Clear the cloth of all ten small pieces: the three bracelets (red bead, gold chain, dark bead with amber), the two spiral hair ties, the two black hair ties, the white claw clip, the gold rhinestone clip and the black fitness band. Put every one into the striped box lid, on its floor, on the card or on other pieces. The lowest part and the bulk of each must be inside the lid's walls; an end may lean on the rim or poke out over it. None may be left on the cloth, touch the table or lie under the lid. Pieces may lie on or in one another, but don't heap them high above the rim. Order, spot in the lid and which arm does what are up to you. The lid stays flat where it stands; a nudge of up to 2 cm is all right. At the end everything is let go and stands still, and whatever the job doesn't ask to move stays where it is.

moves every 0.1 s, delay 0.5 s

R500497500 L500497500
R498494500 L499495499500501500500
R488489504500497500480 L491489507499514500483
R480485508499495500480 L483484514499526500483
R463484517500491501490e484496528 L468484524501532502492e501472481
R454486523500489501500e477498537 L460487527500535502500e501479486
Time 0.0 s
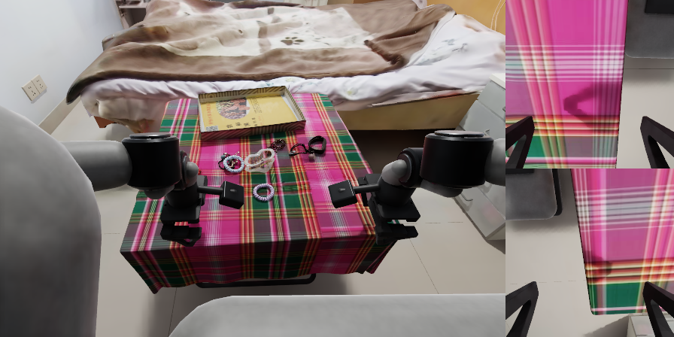C545 R564614322503600501502499600089e616525268 L469614321499600501503501400089e416526266

R441489529501485501500 L469490520500526502500
R433493531500483501500 L479496512500515502500
R430497531500482502500 L490502502499507501500
R430498530500482502500 L493503500
R436497528500484501500 L494502501
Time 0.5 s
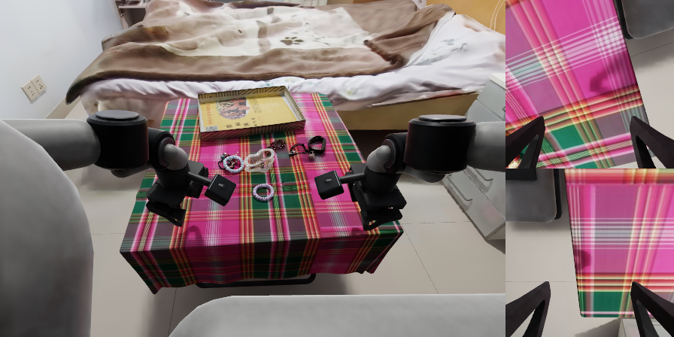C545 R553608327503600499492501600068e610526277 L463607328502600500455501411071e416519261

R442497524500486501500 L494502500
R455497518500489501500 L494503500
R466497513500492501500 L495502500
R481498506500496500500 L496502500
R492498503 L498501499
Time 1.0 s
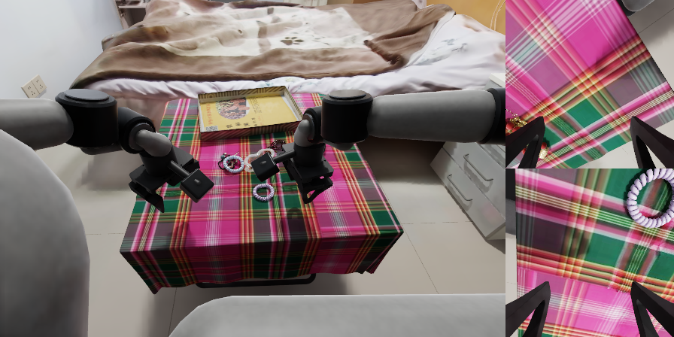C545 R521608342501600499464501593068e592531296 L460606332501600500443501418071e416517260

R497499500 L499500499
hold
hold
hold
hold
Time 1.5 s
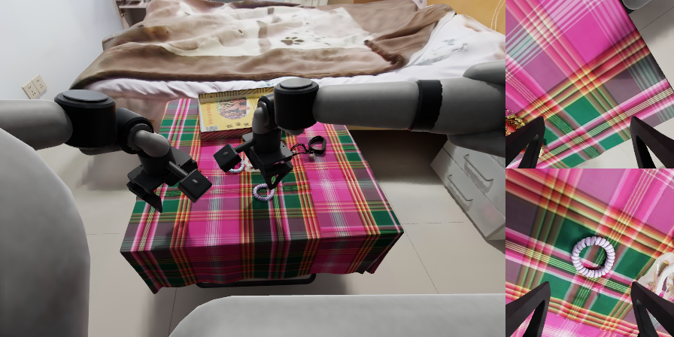C545 R507607348500600499454501589068e580534304 L458606332501600500444501417071e416517260

R501503501
R502508502
R503516503
R502522502
R500526500
R499526500
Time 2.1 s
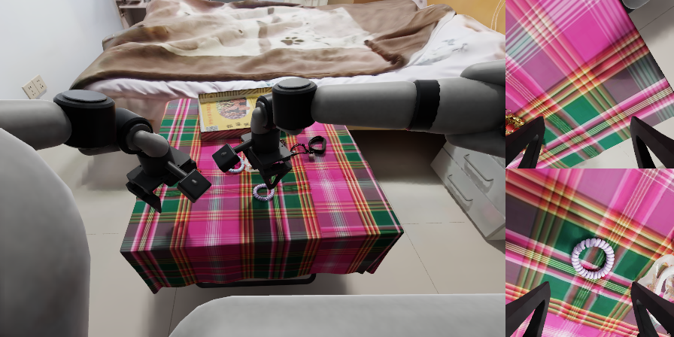C545 R507607348500600500454501589068e580535304 L458606332500600500444500417071e416517260

R498522500
R498519499
R498514499
R498511499
R499507500
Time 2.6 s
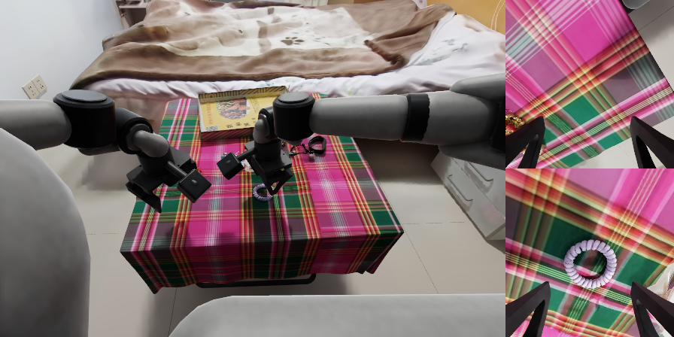C545 R508616350501600499454501589068e579539304 L458606332500600500444500417071e416517260

R499505500
R499505500
R500504500
R500505500
R500505500
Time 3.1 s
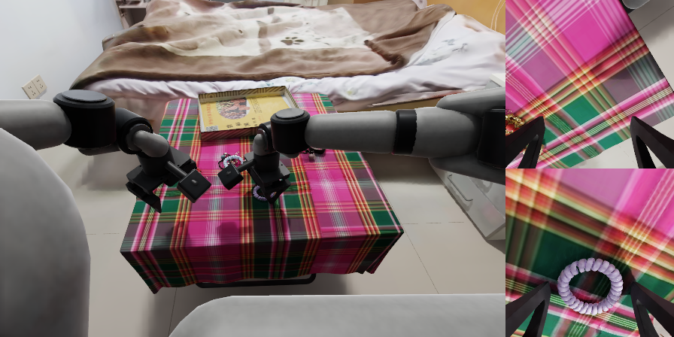C545 R508622349501600499454501589068e578542304 L458606332500600500444500417071e416517260

R500505500
R500505500
R500505500
R500505500
R500505500
R500505500
R500505500
R500505500
R500505500
R500502500500500501460 L500503500
R500499500500500501460 L500505500
R500499499500500500460 L501507501
R500497498500500500460 L500508501
R500492498500500501460 L504506502
R500488497500500501460 L506504502
R502479500 L514502503
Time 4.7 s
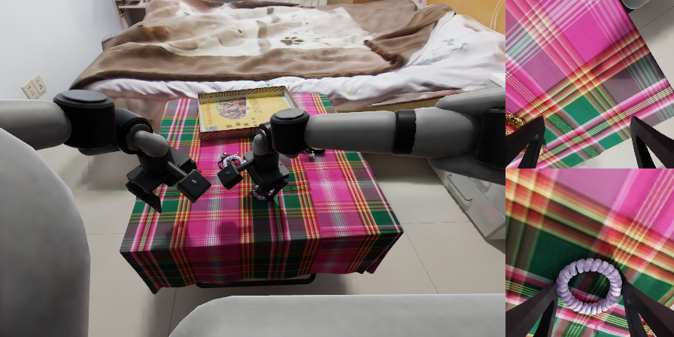C545 R508622350500600500454500589050e578542304 L458606332500600500444500417071e416517260

R502471503 L521502501
R509468518502500500490 L530501501
R516470529503500500490 L538500499
R526480544505501501490 L543500499
R534489554505501501490 L543499499
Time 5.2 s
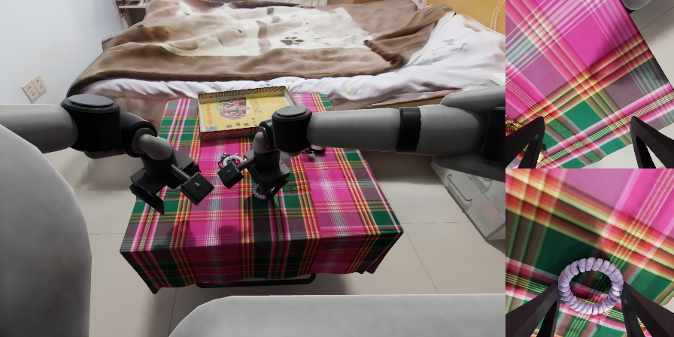C545 R508618349500600500454500589050e580540304 L459608332500600500445500417071e416519263

R536496559506501500490 L541498500
R535501558506501500490 L539498500
R526503548505500501490 L533499499
R517502540504499502490 L528498498
R507502524503499502490 L518498498
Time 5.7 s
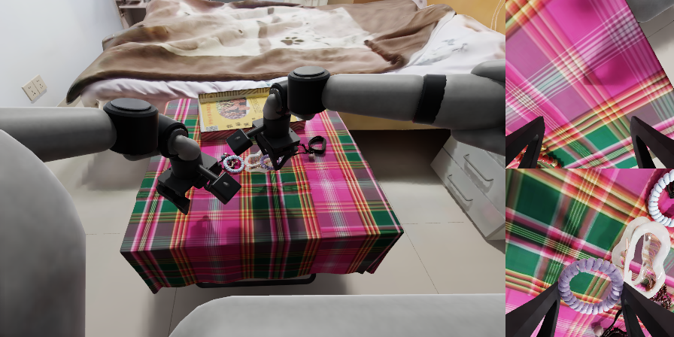C545 R516605367498600506453494588050e581535304 L474609333500600500446499416071e418523270

R502501512 L512498498
R497501503 L508498498
R497500502 L507498498
R499500502 L505498498
R499500502 L505498498
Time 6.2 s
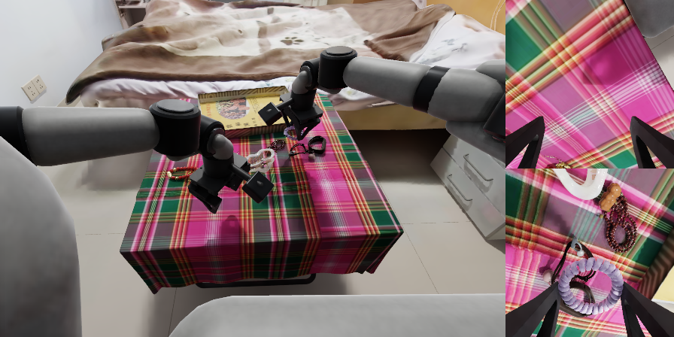C545 R531605390499599514455487588050e579537306 L486609334500600500445500417071e422527277

R499500502 L505498498
L505498498
L504499499
L502500499
hold
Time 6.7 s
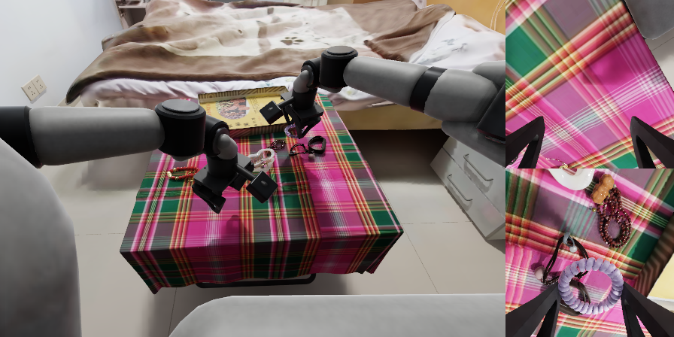C545 R530605391498599514454487588050e578537306 L487609334500600500445500417071e422527278

hold
B505500499
B510500499
B515500500
B518500500
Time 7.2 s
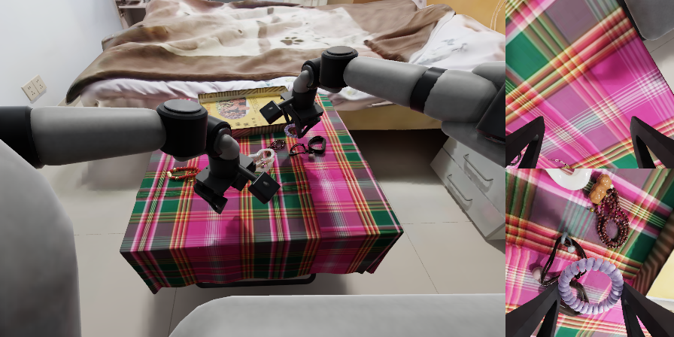C545 R530605391497599514454486588050e578537307 L488609333500600500444500417071e422527279

B519500500
B519500500
B519500500
B519500500
B519500500
B519500500
B519500500
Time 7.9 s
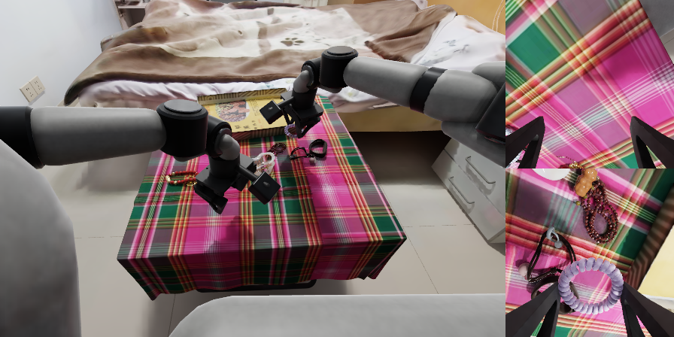C545 R529606394497599514454486588050e576538309 L487610336500600500444500417071e421528282

B519500500
B519500500
B519500500
B519500500
B519500500
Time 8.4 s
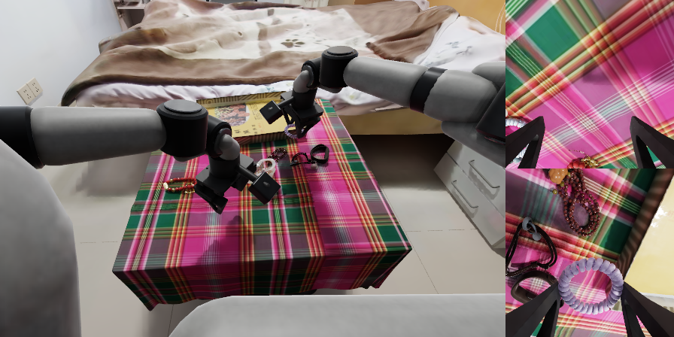C544 R531604394497599514454486588050e578536309 L489608337500600500444500417071e423526282

B519500500
B519500500
B519500500
B519500500
B519500500
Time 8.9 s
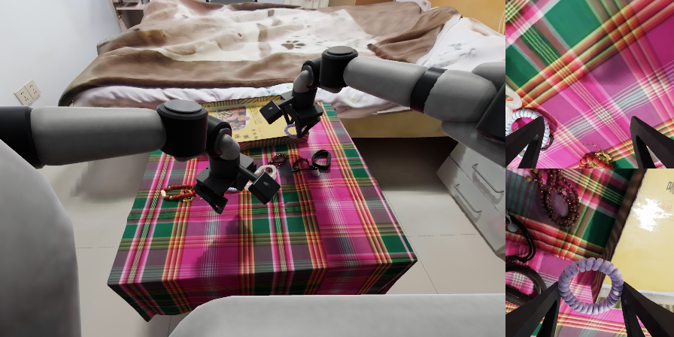C545 R531606393497599514454486587050e579538309 L489610335500600500444500417071e424528280

B519500500
B519500500
B519500500
B519500500
B519500500
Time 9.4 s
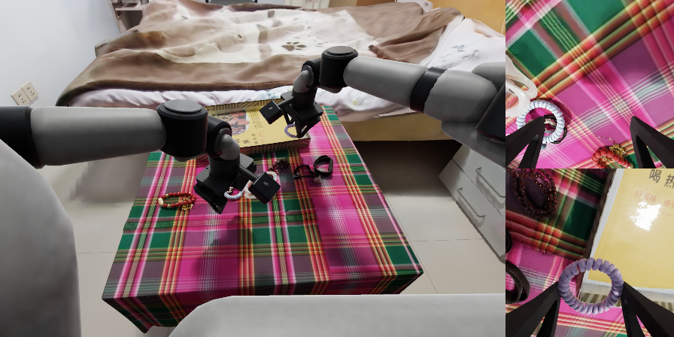C546 R530609389497599514454486588050e578541304 L488613331500600500444500417071e422531276

B518500500
B519500500
B519500500
B519500500
B519500500
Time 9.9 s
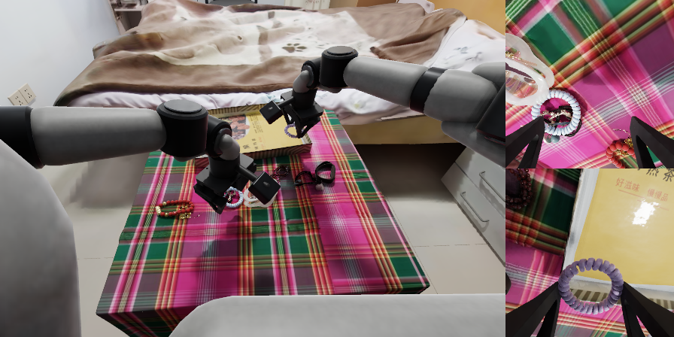C545 R529606392497599514454486588050e576538307 L487610334500600500444500417071e421528280

B519500500
B519500500
B514500500
B509500500
hold
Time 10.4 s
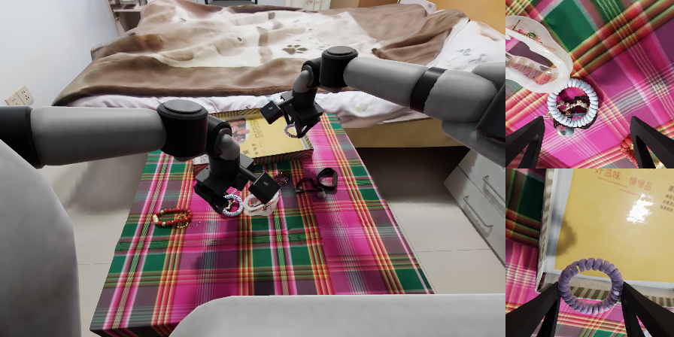C545 R529605393497599514455486588050e576537308 L487609335500600500443500418071e421527281

hold
hold
hold
R500507500 L500506500500505500500
R500514500 L500513499500510500500
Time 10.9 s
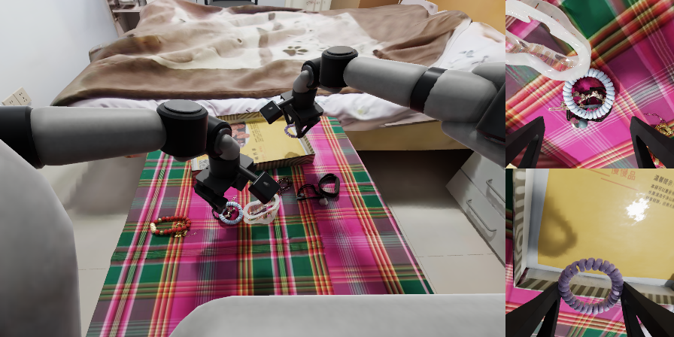C545 R524605390497599514454486588050e571537306 L482608333500600500444500417071e416527278

R500524499 L499522498500513500500
R500529498 L495529500499511501500
R499527498 L494526501499505501500
R498523498 L497521502
R498514498500499499514 L497515503
R499507498500499500513 L496511503
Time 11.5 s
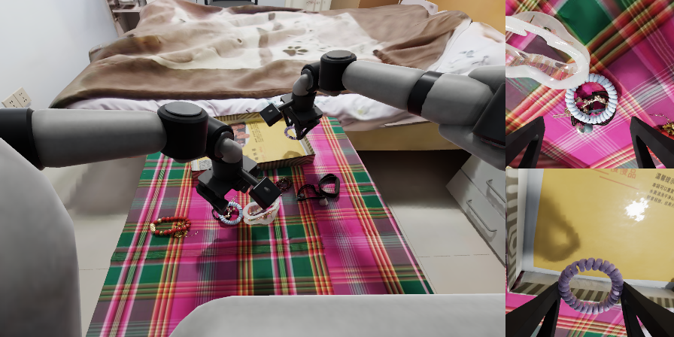C545 R524609391497599515454485588050e571539306 L484611331501600501433501425071e416528278

R500503499499500500512 L495506503500499501460
R500500499 L495505503500499501460
R500495499 L495505502500499501460
R499490499 L495504502500499500460
R501483497499500499494 L495499503500499500460
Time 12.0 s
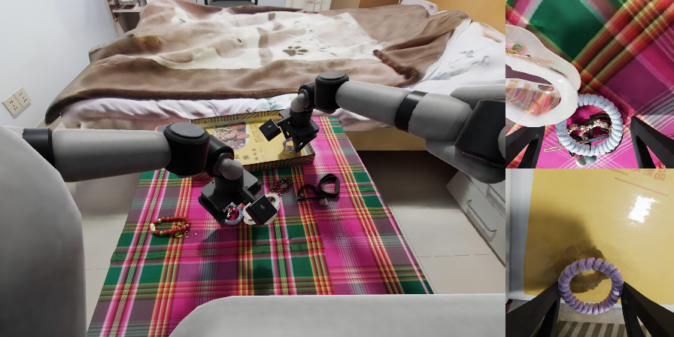C545 R524618390497599515454486588060e569543306 L483619331501600500429501429071e417532279

R502474496500500500494 L495494502500499501460
R509476486499500499500 L493482510
R515484474497500499500 L492472518
R518493460496500498500 L487467538
R519499452496500498500 L481470550
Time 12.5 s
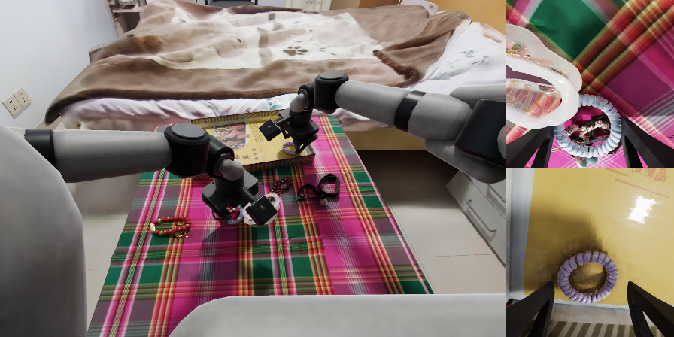C545 R523614390497599515454485587058e572541305 L483619331501600501429501429055e417531280

R507501443495499498500 L479480559
R498500440495500499500 L484488560
R480498439495499499500 L486496557
R468497439496499499500 L488502550
R457499442496498500500 L493503534
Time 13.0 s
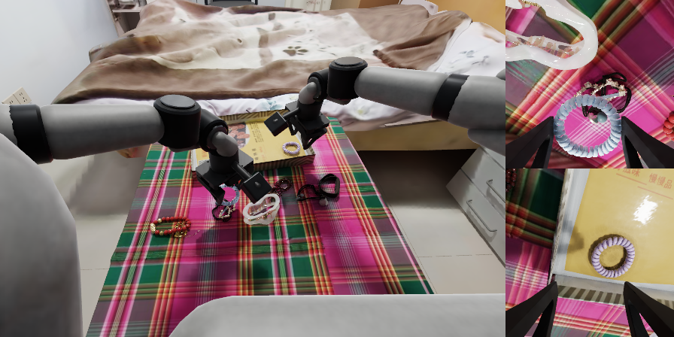C545 R528608376498599511452489587056e581535301 L478608344500600501430500429055e419529282

R450499446496498500500 L496502522
R452499457497498500500 L500501510
R456499464497498500500 L499500503e506494503
R475499479 Le504491501
R488500486 L499497501
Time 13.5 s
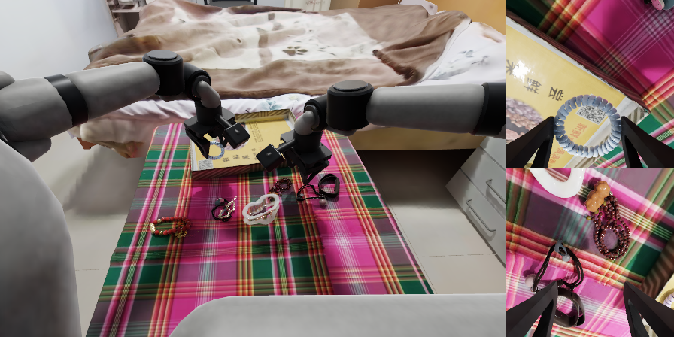C545 R518608346500600504452497588056e586530296 L470604371500600501430501428055e426533291

R498500493 L501495504
R500501494 L501497503
R501501494
R501501495
R501501495
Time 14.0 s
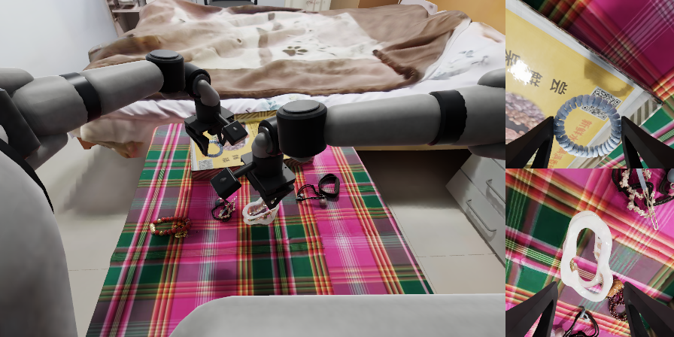C545 R501607333499600502450498587056e578532301 L469606373499600500430499429055e430534294

R501501495
R501501495
R500500497
hold
hold
hold
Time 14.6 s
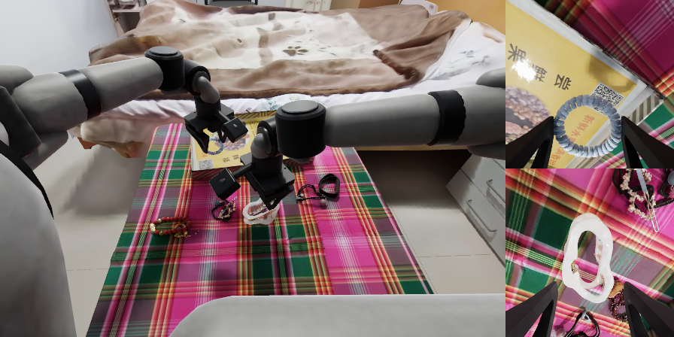C545 R501608333500600501451499587056e578532301 L469605374500600500430500429055e430534294

R499507499499500500506 L500507500
R498513499499500500506 L500514499
R497521500 L499523499
R499527502 L499532497
R499524503 L499531496
R499519503 L500525496
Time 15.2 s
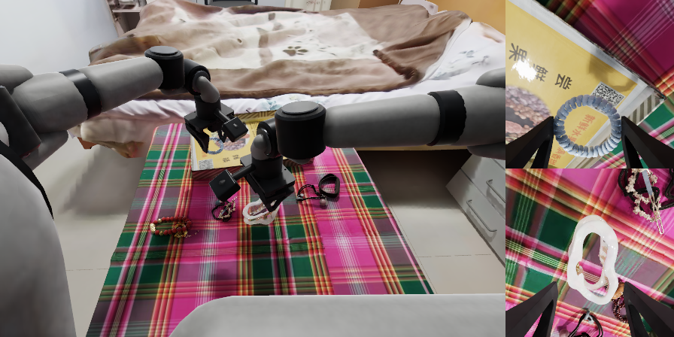C545 R501608332500600500450500587058e578533301 L470605374500600501430501429055e430534295

R498512504 L500514499499500500514
R499507504 L500509499499500500513
R499503505502500501460 L500505499500500500512
R500502505502500501460 L499503498
R500502504501500500460 L499497499
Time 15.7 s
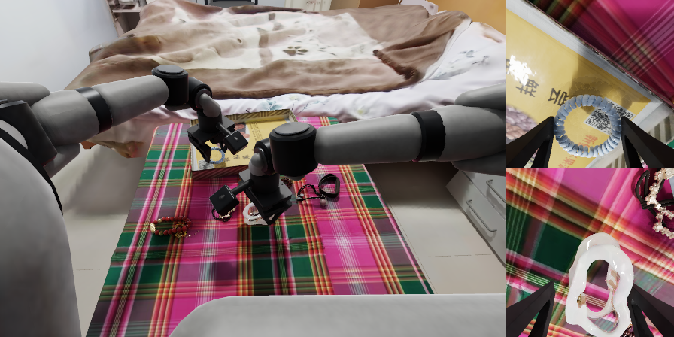C545 R500618330501600498451502587061e576537302 L470616374500600501430501429055e431538296

R500502504501500500460 L500491499
R501497504501500500460 L499482498
R502492505501500500460 L499474498
R514480515 L492475487500496501494
R525471526502500501490 L483480477500490501494
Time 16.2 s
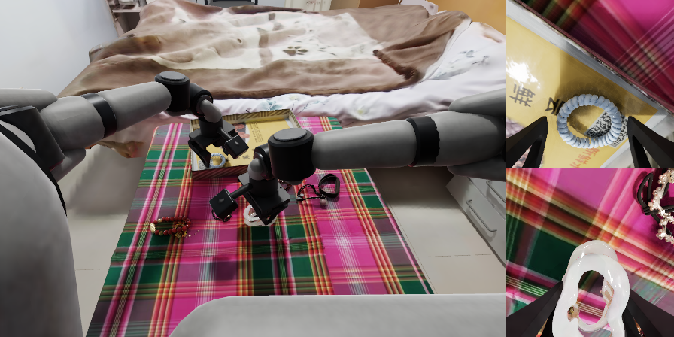C545 R500619330500600498450502587045e576539302 L470618374501600501430501429066e431539296

R537467544504501501490 L466491460500482501500
R541471552 L458497450500476501500
R531481563503502500490 L460499439499472501500
R519488569503503500490 L465496437500470501500
R493495563503500500490 L478500437501471500500
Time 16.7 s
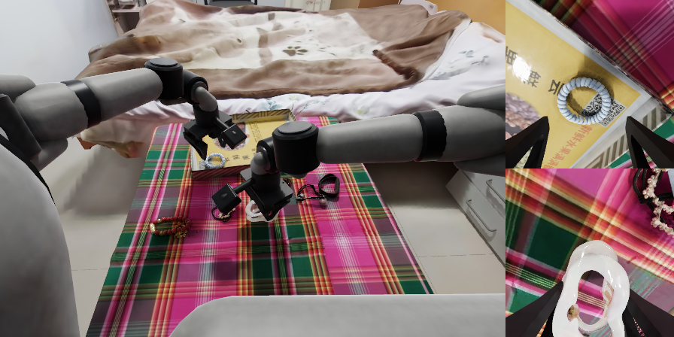C545 R504614335500600500450500586045e578536301 L466608370501600500436501423060e426533290

R473499558 L486506439500471500500
R461501544501498501490 L497513448499477500500
R460500534501499502490 L504516458500483500500
R472500518 L506511474500490499500
R486500507 L508507482499496499500
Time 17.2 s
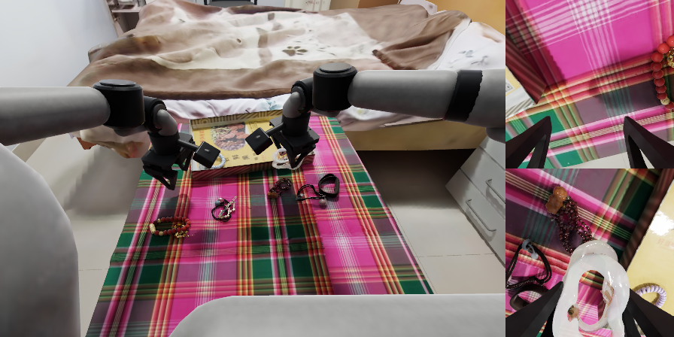C545 R516604367499600506452495587045e578532301 L448609342500600501482501402060e413521271

R497501502 L505502493
R503500503 L508500495
R503500502 L508500495
R502499501 L508500495
R502499501 L507500495
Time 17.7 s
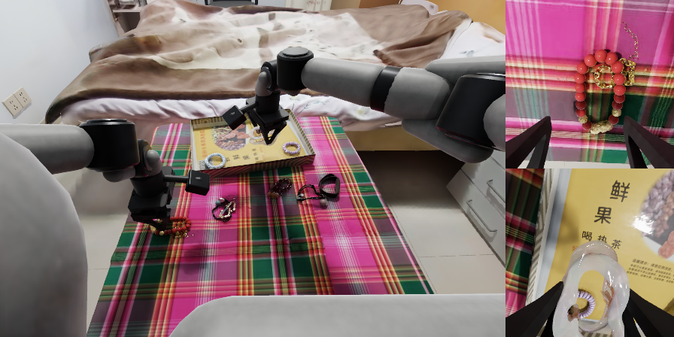C545 R501604381497600507450492586045e561537308 L446615326499600501511501401060e410518262

R502499502 L507500495
L505500496
L502500498
hold
hold
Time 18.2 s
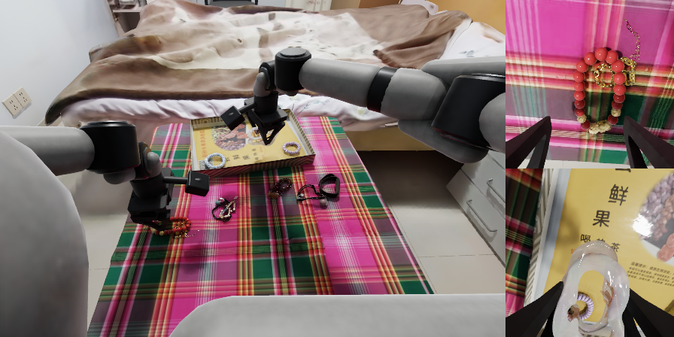C545 R501604382498600507450493586045e560537308 L447615326499600501511501401060e410519262

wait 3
R500507500 L500500498499501500500
R500514500 L501500497499502500500
R499523499 L501505497
R497527500 L502510496500503499500
R497526499 L501515497
R497522499 L499517499
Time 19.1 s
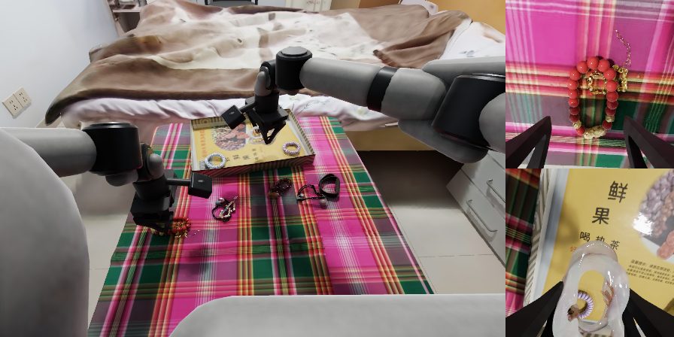C545 R502605382498600507451493587045e559538308 L448615325500600501511501401060e410519262

R496512500501499500514 L497513501
R496506500502499500513 L496509502
R496501500502499501512 L493505504500499502460
R497499501 L493504504500499502460
R496494500 L493503503500499501460
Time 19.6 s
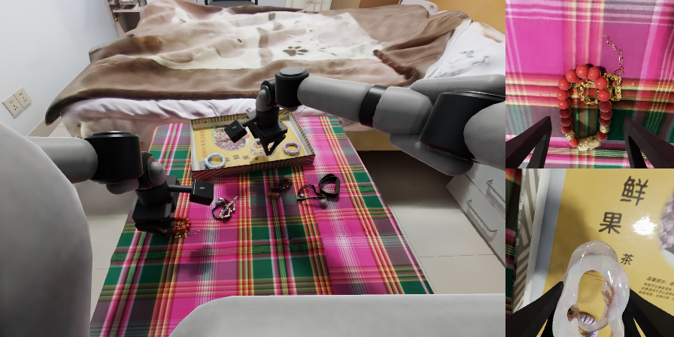C545 R503616382498600506451494587045e558542309 L449619323501600501508500400060e410520262

R497489500 L492503502500499501460
R498481500 L492498503500498502460
R499475499 L492493504500499501460
R505478488499495499500 L495482512
R510483478498491499500 L499472520501499501490
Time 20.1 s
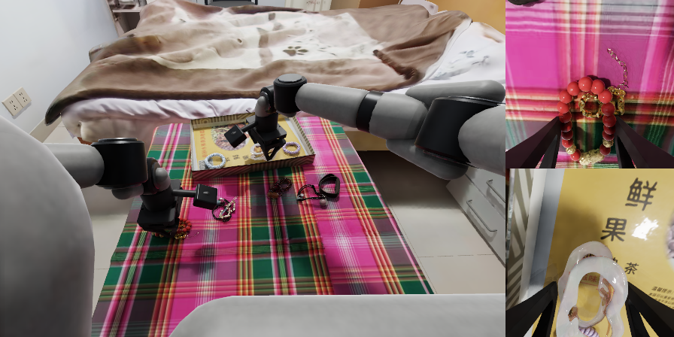C545 R502618382498600507451493587056e558543308 L451620323502600501507500400044e410521263

R519493464497487498500 L503467539504499501490
R525498455497485497500 L507469549504499501490
R526501453496484498500 L511479559505499501490
R525500457497485499500 L515487564505500501490
R518503471498490499500 L518495570505500500490
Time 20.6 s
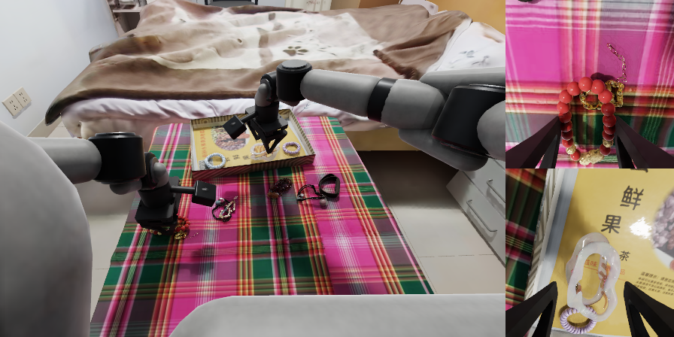C545 R503608378498600507445493583056e565538307 L450615326501600500507500400044e411521265

R509509481499494500500e511493492 L520498572505500500490
R502513491500497501500 L521502568504501500490
R499514495 L521503564503501500490
R497508499 L518502556503501499490
R498505500 L516501548503501499490
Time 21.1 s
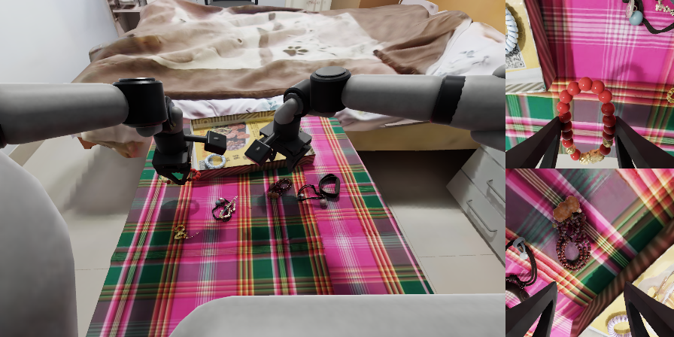C545 R515609357501600500425501567056e580533301 L455605356499600510509510401044e418524278

R498503499 L512502534
R498502500 L508502523501500500490
R497501499 L505501511
R497501499 L500501504
L497501501
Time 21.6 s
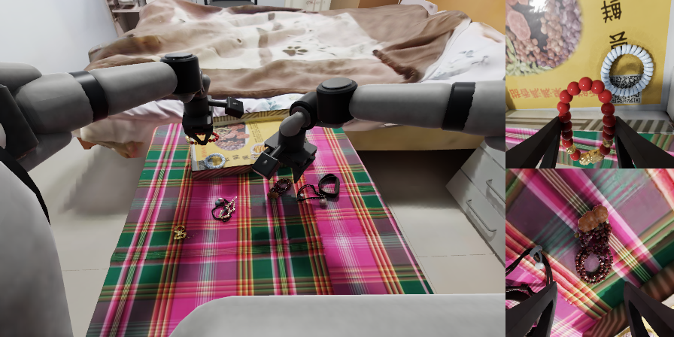C545 R515613355501600500424501565056e582533299 L463604387500598518507518402044e432533295

L496501501
L496500501
L496500502
L497500501
hold
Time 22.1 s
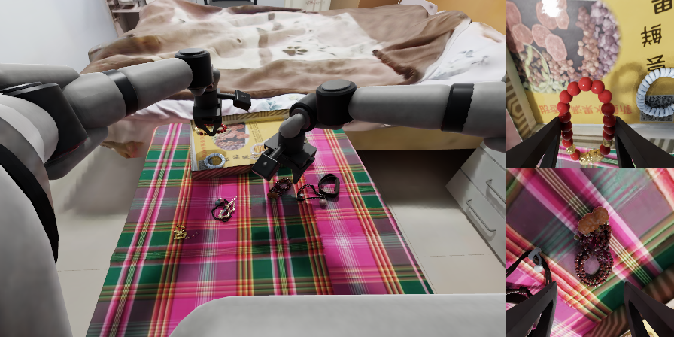C545 R515613355500600500424500565056e582533299 L466605392500598519507519402044e438536300

hold
hold
R499500500 L500506500
R498500499500501500500 L500513500
R497506499500502500500 L500523500
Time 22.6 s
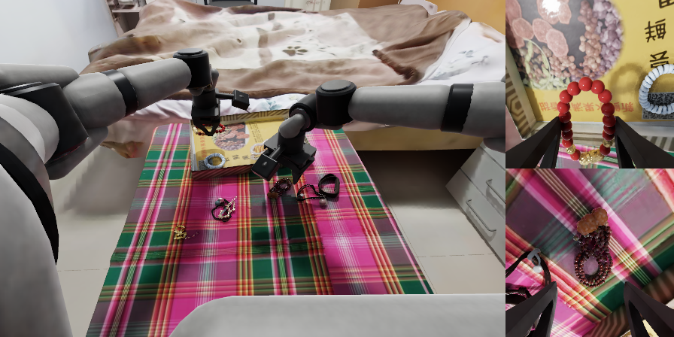C545 R515614355500600500424500564056e582533299 L465605393500598519508519402044e439537300

R497513499 L500528501
R497518498 L500525500
R501520500 L500520501
R503514502 L500511502501500500514
R502508501 L500505502501500500513
R500503501500501500460 L500501502501500500512
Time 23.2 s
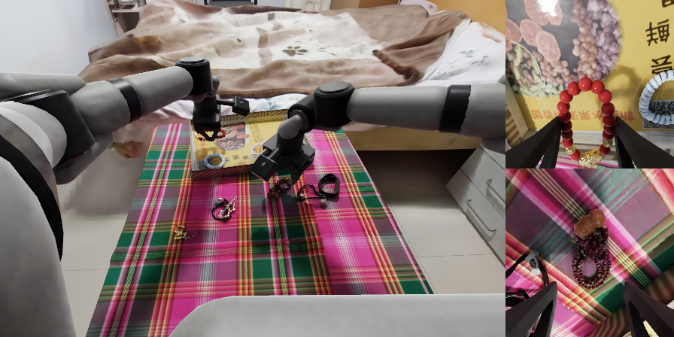C545 R513616354500600500424500565056e581534300 L465614392500598517507517402044e439540301

R501502501500501500460 L499499502
R502502501500501499460 L499494500
R502501501500501499461 L498490498
R502496501500501499461 L497481486499499500500
R503491501500500499461 L499472476
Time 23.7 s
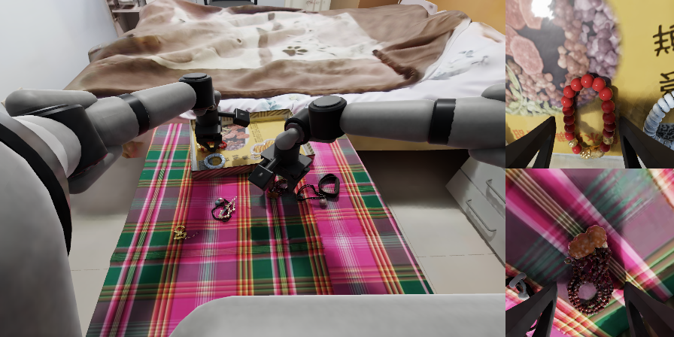C545 R513621354500600500424500565042e580537300 L466618392500599517507517402055e440542301

R502480500 L498473462498501500500
R502470501 L492479452497500500500
R507465514503503501490 L488490439496499500500
R513466526506506502490 L487496433496499500500
R518476542510511503490 L487498429496500500500
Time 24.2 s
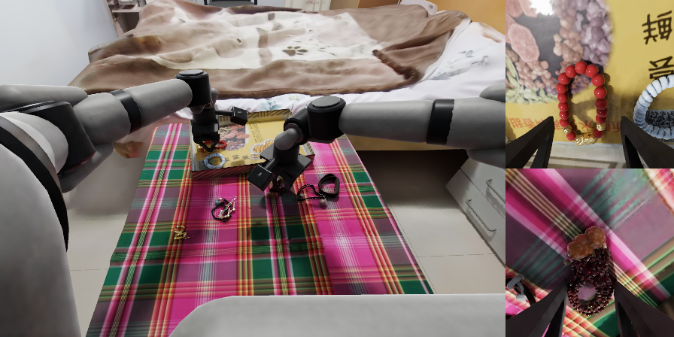C545 R513621354500600500425500566040e580536300 L465613387500599516509516402055e435539297

R518484553513513504490 L487497428496499500500
R510492565516515505490 L488497431496499500500
R499498567516516507490 L489498435497499500500
R482502560515513508490 L492506444497499500500
R475502554513512508490 L494513451
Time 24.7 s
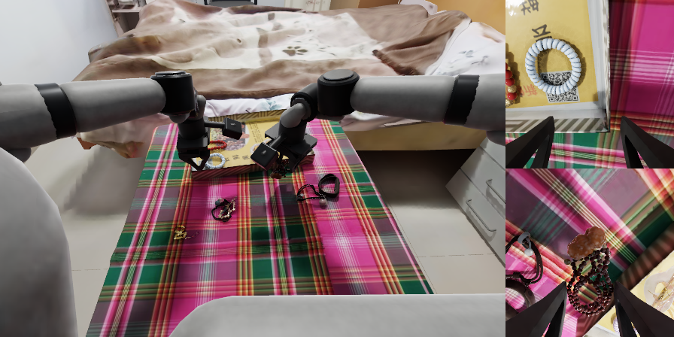C545 R516607363497600508430493571040e580532300 L460609357501600508509508401055e420528283

R474501540509508507490 L497514466498500500500
R477499528507505505490 L500514473
R487499513504502503490 L503507488
R495499504 L505500494
L506498496
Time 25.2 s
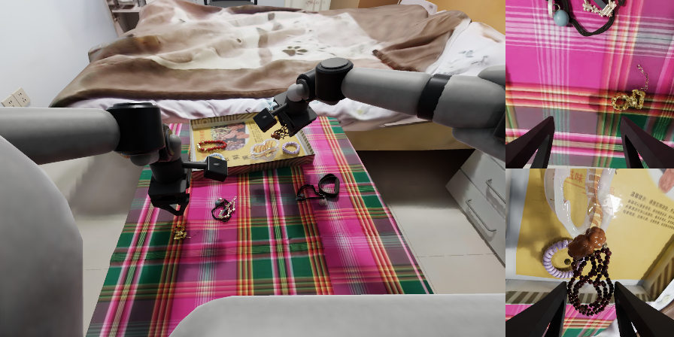C545 R516604396493593536453465581040e573537304 L455611328500600503511503401055e412521267

R502499501 L506498496
R501498501 L506498497
R502499502 L506498497
R502499502 L504499498
L501500498
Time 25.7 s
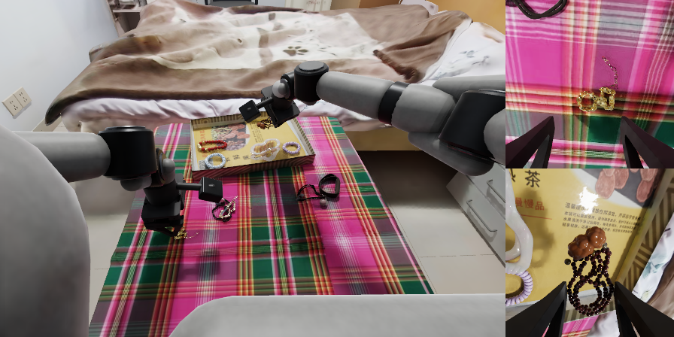C545 R510605403490590542457458580040e564541308 L453615322499600500512500401055e410520263

hold
hold
hold
hold
R500507500 L501506499
R500513500 L501511498
